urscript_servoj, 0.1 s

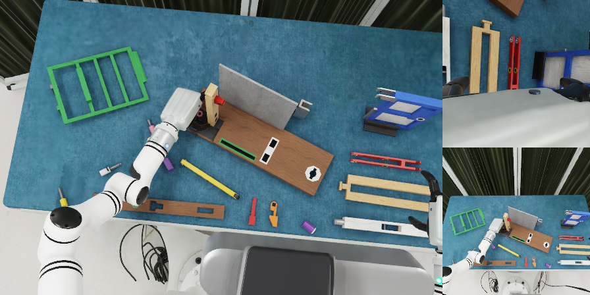R joints 4 -65 2 -92 -88 88 -3, 335 -416 195, 51 30 -81, 84 2 54, 103, tips -7 43 132, -7 162 139, -15 90 84, -33 89 79, -52 94 76. L joints -47 -114 -23 -45 77 40 -5, 523 80 46, 12 -62 -77, 96 -12 25, 54, tips -7 56 137, -6 129 144, 6 84 87, 23 85 82, 42 91 79. Camera 202 15 1118, 21 2 -98, 10 -99 0
servoj([0.0627, -1.1285, 0.0365, -1.6130, -1.5431, 1.5345, -0.0602]) # right
rq_move(0) # right
set_thumb([-0.007, 0.043, 0.132]) # right
set_index([-0.007, 0.162, 0.139]) # right
set_middle([-0.015, 0.090, 0.084]) # right
set_ring([-0.033, 0.089, 0.079]) # right
set_little([-0.052, 0.094, 0.076]) # right
servoj([-0.8143, -1.9847, -0.4090, -0.7903, 1.3465, 0.7054, -0.0956]) # left
rq_move(122) # left
set_thumb([-0.007, 0.056, 0.137]) # left
set_index([-0.006, 0.129, 0.144]) # left
set_middle([0.006, 0.084, 0.087]) # left
set_ring([0.023, 0.085, 0.082]) # left
set_little([0.042, 0.091, 0.079]) # left

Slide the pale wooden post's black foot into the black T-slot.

rq_move(2) # right
servoj([-0.7270, -1.9207, -0.3983, -0.9668, 1.3251, 0.7407, 0.0557]) # left
rq_move(107) # left
